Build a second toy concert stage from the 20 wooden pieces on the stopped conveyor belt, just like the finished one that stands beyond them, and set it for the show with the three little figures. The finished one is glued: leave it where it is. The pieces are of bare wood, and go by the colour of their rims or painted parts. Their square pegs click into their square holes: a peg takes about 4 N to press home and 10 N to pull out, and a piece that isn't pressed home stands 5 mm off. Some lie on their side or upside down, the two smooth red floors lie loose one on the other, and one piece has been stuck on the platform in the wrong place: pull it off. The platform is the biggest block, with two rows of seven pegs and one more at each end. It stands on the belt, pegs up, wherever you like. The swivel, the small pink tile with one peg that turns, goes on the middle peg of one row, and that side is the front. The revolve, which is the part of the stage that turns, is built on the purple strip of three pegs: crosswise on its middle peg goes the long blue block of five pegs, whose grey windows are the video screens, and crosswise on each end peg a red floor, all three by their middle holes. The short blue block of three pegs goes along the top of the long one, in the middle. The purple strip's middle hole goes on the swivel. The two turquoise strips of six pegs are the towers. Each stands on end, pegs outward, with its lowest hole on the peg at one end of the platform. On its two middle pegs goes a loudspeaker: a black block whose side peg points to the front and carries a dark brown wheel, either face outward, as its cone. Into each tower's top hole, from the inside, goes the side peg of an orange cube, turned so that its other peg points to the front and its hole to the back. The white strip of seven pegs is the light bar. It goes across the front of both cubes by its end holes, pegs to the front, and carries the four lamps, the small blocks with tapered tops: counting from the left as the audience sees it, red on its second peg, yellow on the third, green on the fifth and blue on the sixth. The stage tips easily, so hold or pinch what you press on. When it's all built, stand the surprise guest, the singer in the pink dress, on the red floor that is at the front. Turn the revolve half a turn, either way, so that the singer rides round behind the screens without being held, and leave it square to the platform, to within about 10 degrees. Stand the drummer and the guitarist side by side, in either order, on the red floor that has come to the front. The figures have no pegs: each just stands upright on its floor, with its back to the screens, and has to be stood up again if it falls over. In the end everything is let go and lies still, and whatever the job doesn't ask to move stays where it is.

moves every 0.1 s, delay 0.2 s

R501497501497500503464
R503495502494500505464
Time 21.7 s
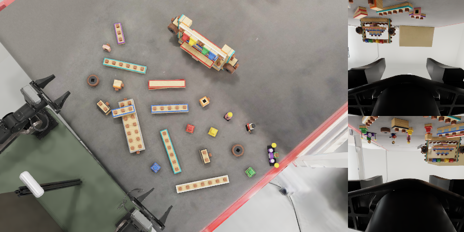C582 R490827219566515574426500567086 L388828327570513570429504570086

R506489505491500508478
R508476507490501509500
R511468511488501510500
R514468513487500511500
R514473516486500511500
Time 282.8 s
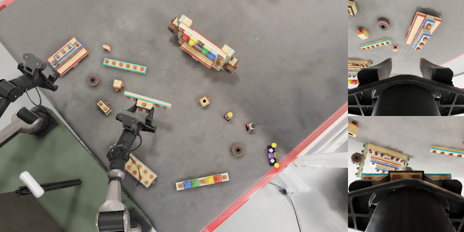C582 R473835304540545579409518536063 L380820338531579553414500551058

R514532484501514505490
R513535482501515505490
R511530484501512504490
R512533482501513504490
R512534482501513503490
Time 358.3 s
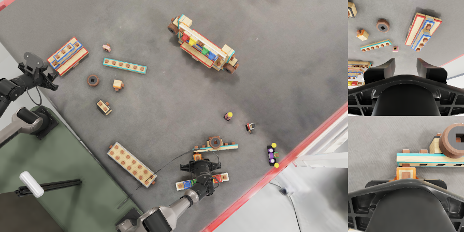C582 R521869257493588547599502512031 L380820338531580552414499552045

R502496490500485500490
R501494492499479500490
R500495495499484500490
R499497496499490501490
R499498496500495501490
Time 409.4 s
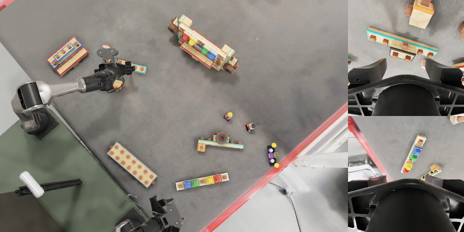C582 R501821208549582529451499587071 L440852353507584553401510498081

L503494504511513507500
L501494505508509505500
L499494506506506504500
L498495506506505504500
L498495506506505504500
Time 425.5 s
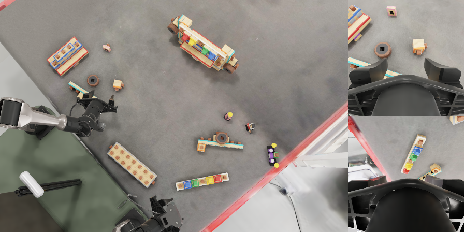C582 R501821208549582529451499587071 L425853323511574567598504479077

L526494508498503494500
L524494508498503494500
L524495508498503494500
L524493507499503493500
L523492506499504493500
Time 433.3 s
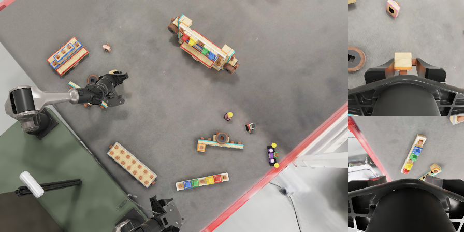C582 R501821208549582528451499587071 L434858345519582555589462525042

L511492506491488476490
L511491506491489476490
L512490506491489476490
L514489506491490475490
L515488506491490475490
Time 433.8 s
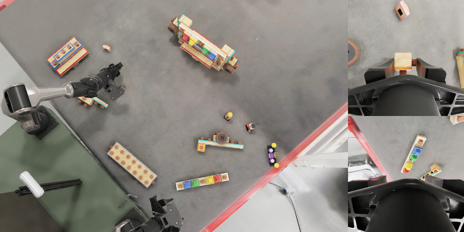C582 R501821208549582528451499587071 L434856350528581552567445549042

L516488505491491474490
L517487504491491473490
L518488501489492473490
L519488498488494473490
L518489493486495474490
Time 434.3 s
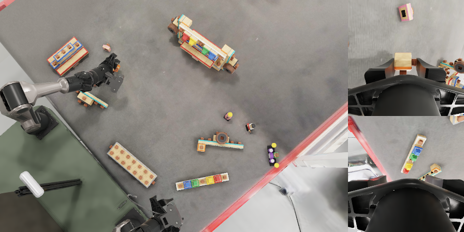C582 R501821208549582528451499587071 L435855355538577551543436563042

L518490490484496474490
L518491488483496474490
L517490487481496474490
L516490487480495474490
L515490487480495475490
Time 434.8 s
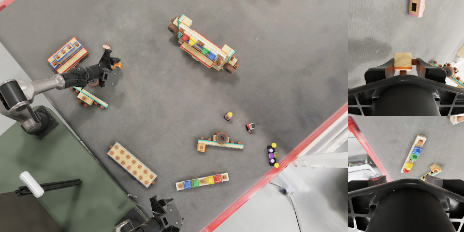C582 R501821208549582528451499587071 L437856354551574544520440578042

L513492485479495477490
L511495483477495478490
L508497483476494479490
L506499483476494480490
L505501483476493481490
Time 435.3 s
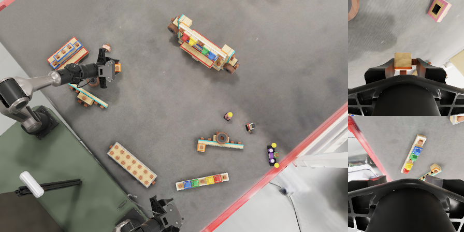C582 R501821208549582528451499587071 L436857353561571535497458591042

L505502483476493482490
L506501484477493482490
L506500486477492482490
L508502487481494483490
L510502488484496485490
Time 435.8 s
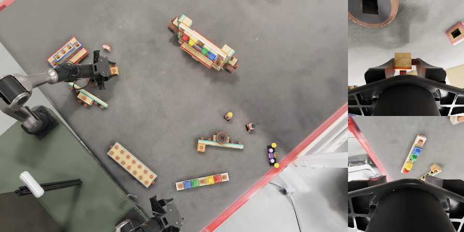C582 R501821208549582528451499587071 L433861350566571526481483597042

L512499489489498486490
L513496491493499487490
L514495492495500488490
L514495494496501488490
L515493494496501488490
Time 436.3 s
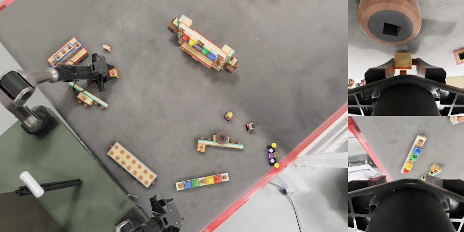C582 R501821208549582528451499587071 L431867349567571522475494597042

L513495493496501489490
L512498493496500491490
L511499493497500491490
L510498493496500492490
L509498493496500492490
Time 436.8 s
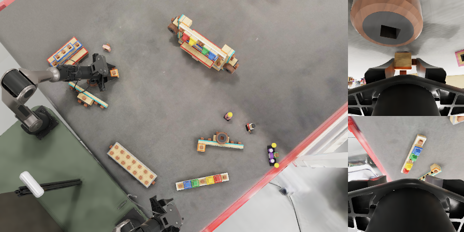C582 R501821208549582528451499587071 L433867349570568522474495597042

L508499493496500493490
L508498493496500493490
L508498493496500493490
L508498493496500493490
L508498493496500493490
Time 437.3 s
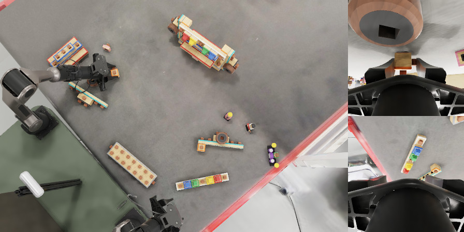C582 R501821208549582528451499587071 L433867349570568522474495596042

L508498493496500493490
L504498497498500496515
L500498501500500500515
L501497500500500499510
L506493498499500495500
L504486496499500494500
L501479494498501494500
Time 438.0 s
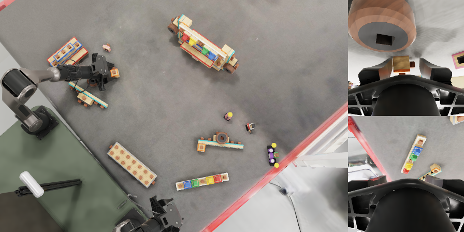C582 R501821208549582528451499587071 L431868350566571523475492596056

L497469491498501494500
L496459489497501492500
L502456498503502492500
L507458507509502493500
L513464517514503496500
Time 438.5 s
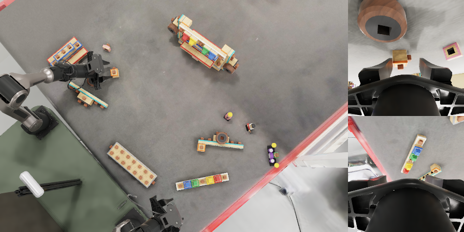C582 R501821208549582528451499587071 L426860351565572526475488596056

L517467524518503498500
L518470526519504501500
L518472525519504502500
L517475523518504504500
L515479521517505507500
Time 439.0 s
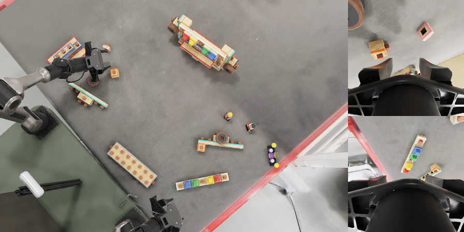C582 R501821208549582528451499587071 L427851362559568543481460589056

L514482519516505509500
L512482519515504510500
L513481517515505511500
L514481515515506512500
L513483512513507514500
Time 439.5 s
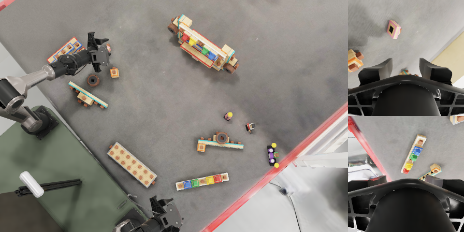C582 R501821208549582528451499587071 L427846373546566559495436576056

L511485510511506515500
L510489506508507516500
L510492502506508517500
L511496497503510517500
L511498494501511517500
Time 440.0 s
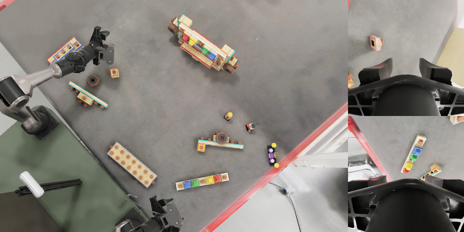C582 R501821208549582528451499587071 L427843379530568567521427565056

L512500490499512517500
L513502488498513517500
L514503485496514515500
L514504483495515514500
L515505480494516513500
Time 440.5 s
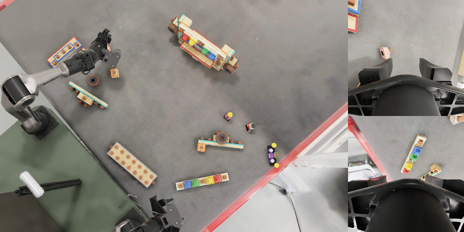C582 R501821208549582528451499587071 L425846376514578561551442563056

L515506478493517513500
L516507476492517512500
L516507476491517511500
L516507474490518509500
L515507474490518508500
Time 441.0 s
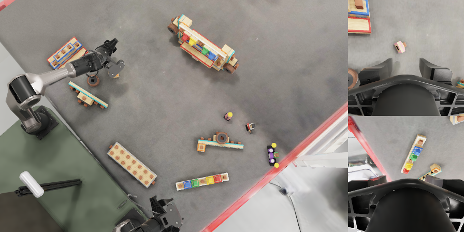C582 R501821208549582528451499587071 L426851367503588547575467557056

L514503481493513504500
L514502484494511502500
L514501485495510501500
L513502485495510501500
L513502486495509500500
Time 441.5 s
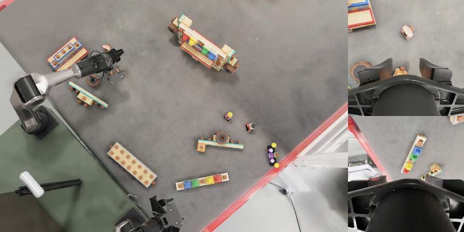C582 R501821208549582528451499587071 L428853358498594535588485546056

L512500491497506498500
L511499493498505497500
L512499493498505497500
L512500492497506497500
L512500490497506498500
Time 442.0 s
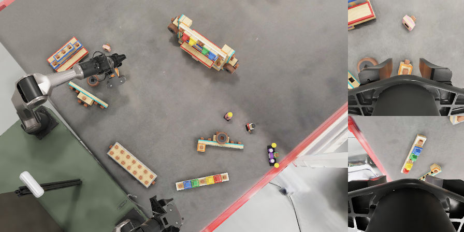C582 R501821208549582528451499587071 L428855355496596529591492540056

L511500491497506498500
L511499493498504497500
L511499496499502496500
L510498498500501495500
L510498499501501495500
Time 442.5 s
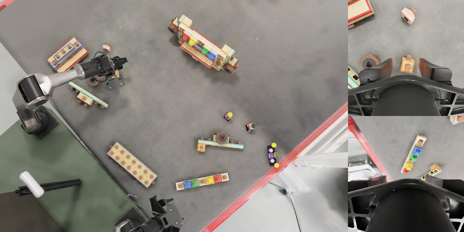C582 R501821208549582528451499587071 L429855352495597525594496535056

L510498499501501495500
L510498499501501495500
L509498499501501495500
L507498500500501496500
L504498500
L501498500
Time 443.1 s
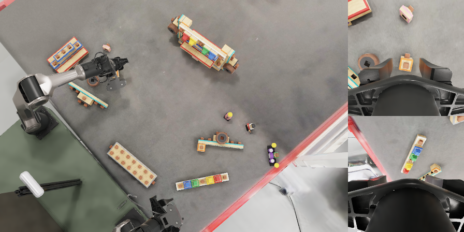C582 R501821208549582528451499587071 L431855352498597525594493534056

hold
hold
hold
hold
hold
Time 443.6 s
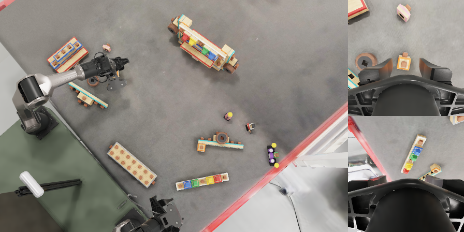C582 R501821208549582528451499587071 L431855351499597525594492533056

L498492500
L496483501500499501500
L487480501
L481481502
L479485502
L481492501
L483499500
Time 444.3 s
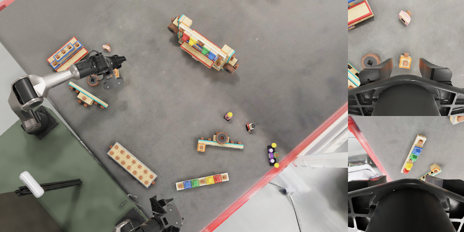C582 R501821208549582528451499587071 L428848352501596526594490533056

L484502499
L485504499
L488504500
L489504500
L491504501
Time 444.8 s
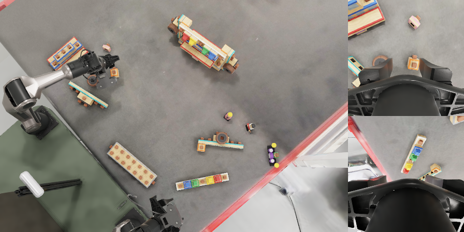C582 R501821208549582528451499587071 L422847351499597525594492534056

L491504501
L493504501
L496504501
L499503501
L499503502
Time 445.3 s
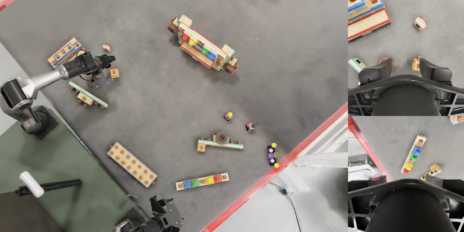C582 R501821208549582528451499587071 L419847351499597525594492534056

L499503502
L499503501
L500503501
L500503501
L500503501
L500502500
L500502500
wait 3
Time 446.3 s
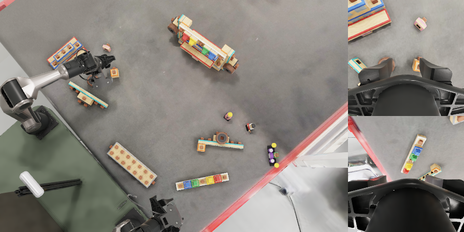C582 R501821208549582528451499587071 L419848352499597525594492534056

hold
L511501497499504500494
L521502494498507501494
L530510491496511502500
L534516486495514503500
L527516486495512503500
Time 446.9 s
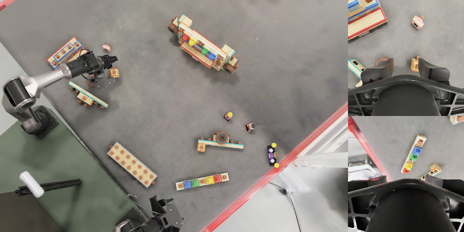C582 R501821208549582528451499587071 L424850352499597524596494529050

L519519489496509502500
L512520492497506501500
L510519495498505500500
L508512496499503499500
L504511497
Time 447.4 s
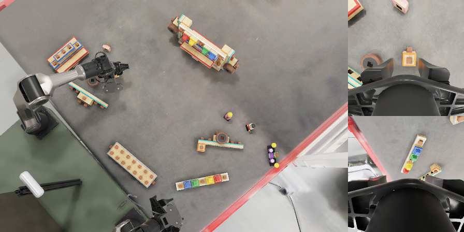C582 R501821208549582528451499587071 L431860348497598519599500517050

L501510497
L499510498
L499509498
L499506498
L499505499
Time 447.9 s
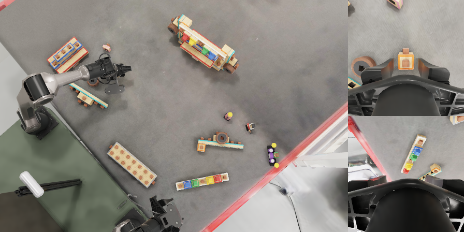C582 R501821208549582528451499587071 L432865348498598518599499515050

L499505499
L499506499
L499505499
L499502498
L499500498
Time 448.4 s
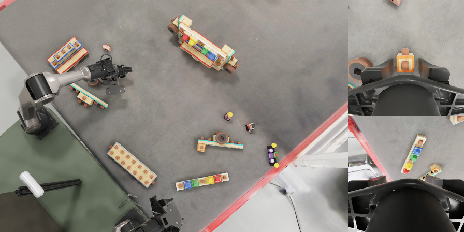C582 R501821208549582528451499587071 L432868348498598518599499515050

L498498498
L498498499
L498498499
L499497498
L499497499
L499497499
L500497500
L500497500
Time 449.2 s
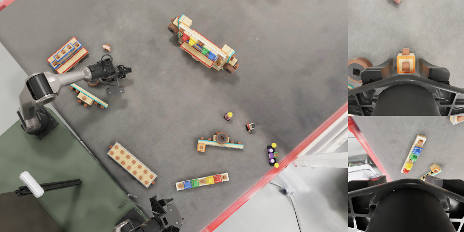C582 R501821208549582528451499587071 L431869348498598517599499515050

L501497500
hold
hold
hold
hold
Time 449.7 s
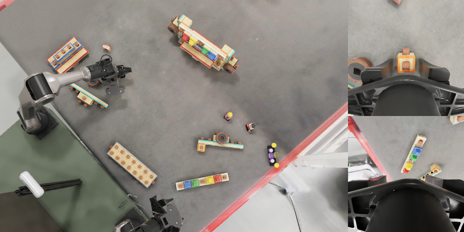C582 R501821208549582528451499587071 L432868348498598518599499515050

L500500500500499500467
L500500500500499500467
L500500500500500500482
L500500500500500500487
L500500501500500500487
L500500500500500500488
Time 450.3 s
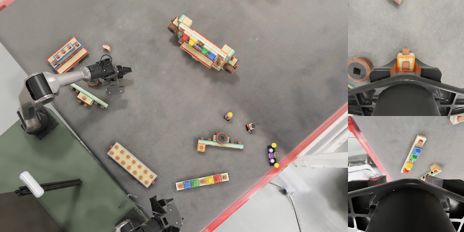C582 R501821208549582528451499587071 L432868348499598518599498516031

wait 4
L500492500
L499483501
L495478501500495500490
L492475502499490500490
L486481504499483500490
L482486505498478500490
L480490505498475500490
L480492504498474500490
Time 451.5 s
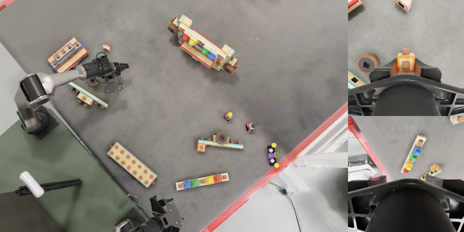C582 R501821208549582528451499587071 L428860349497598518595498530031

L480493503498474500490
L479495502498474500490
L478496500498474501490
L477498499498474501490
L478498498497474501490
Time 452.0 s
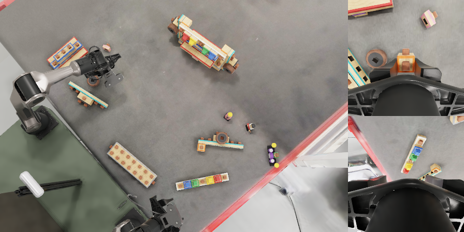C582 R501821208549582528451499587071 L422857351493598516579496561031

L478499498497474501490
L479499497497474501490
L479500497497475501490
L480501497497475501490
L481502497498474501490
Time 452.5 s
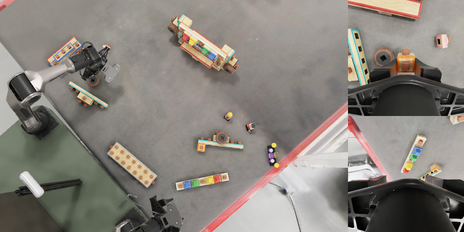C582 R501821208549582528451499587071 L415855352490599513553495585031

L482503496498474500490
L483503496498474500490
L483503496497474500490
L484504495497474500490
L484505494497475500490
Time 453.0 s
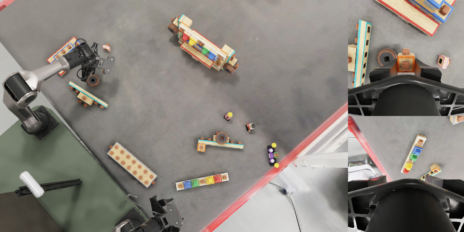C582 R501821208549582528451499587071 L409854352488599509521493598031

L484505493496475500490
L484506493496474501490
L484506493496474501490
L484507492496474502490
L484508491495474502490
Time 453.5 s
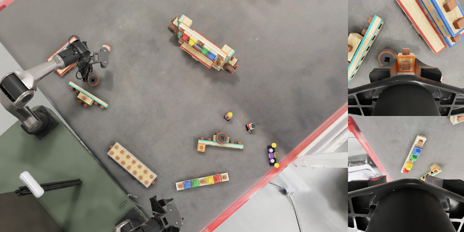C582 R501821208549582528451499587071 L404855352489599504486494599031

L484508490495474502490
L484508489495475502490
L484509488495475502490
L485509488494475502490
L487510489495475502490
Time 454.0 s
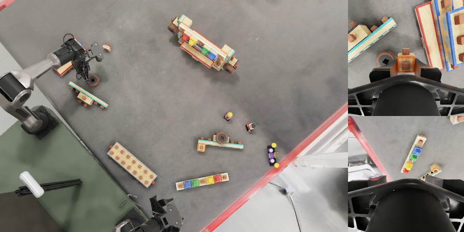C582 R501821208549582528451499587071 L399856350488599498453496588031

L489511491495476502490
L491516491496482502490
L493519492497488501490
L494520492497492501490
L496517492497494501490
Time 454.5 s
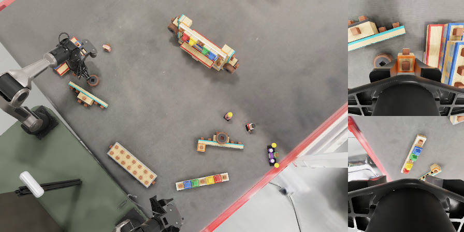C582 R501821208549582528451499587071 L395859348489599493430497572031

L497515493496496502490
L497515493496498502490
L497516492496499502490
L496518491496499502490
L496518491496499502490
